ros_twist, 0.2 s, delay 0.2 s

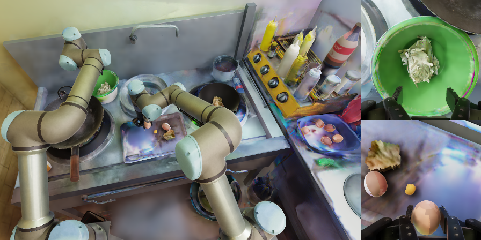R 553 106 77, -1 -1 -100, -48 88 0, 42. L 876 396 199, 20 0 -98, 2 100 0, 68. Camera -121 -46 1085, 56 -3 -83, -9 -100 -2

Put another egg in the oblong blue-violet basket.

right_twist: {linear: {x: -0.015, y: -0.056, z: 0.229}, angular: {x: 0.03, y: -0.03, z: -0.16}}
right_gripper: {position: 0.039}
left_twist: {linear: {x: -0.105, y: -0.104, z: 0.000}, angular: {x: 0.00, y: 0.00, z: 0.00}}
left_gripper: {position: 0.034}
